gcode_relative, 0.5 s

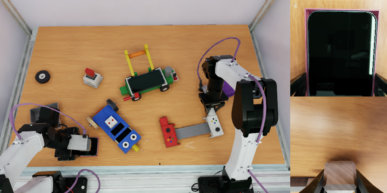R 298 -292 18, -41 -9 -91, 21 -98 0, 32. L 152 258 16, 1 -33 -94, -100 0 -1, 75. Camera 0 -3 863, 40 -1 -92, -1 -100 1

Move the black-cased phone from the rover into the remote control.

T1 G91 G1 X0.0 Y0.0 Z0.0 A0.0 B0.0 C0.0 S17.2
T2 G91 G1 X5.6 Y-7.5 Z13.6 A-0.4 B-1.3 C0.2 S92.4
